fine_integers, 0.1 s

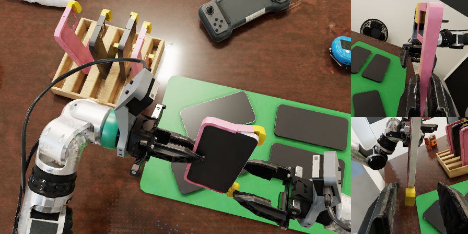R 219 -61 171, 10 99 4, 91 -8 -40, 45. L 235 22 210, -8 -100 1, -92 8 39, 10. Camera 120 25 705, 31 7 -95, 22 -98 0
21933,-6148,17080,-13943,-8154,-9989,4549,23472,2184,20978,13167,-9578,8525,1037

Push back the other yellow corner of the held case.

22577,-5754,14323,-13957,-8319,-9904,4578,23480,2183,20974,13183,-9585,8519,0
